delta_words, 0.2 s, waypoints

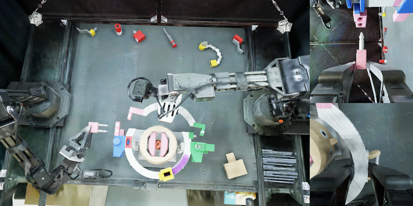R 52 785 211, 1 100 2, 22 -2 97, 22. L -225 806 139, 56 -2 83, -1 100 3, 15. Camera 1008, 0 96 27, 100 0 0

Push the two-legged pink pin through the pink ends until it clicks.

R left 1 up 4 near 1 tipleft 1 close 22 L up 1 tipnear 1 close 15
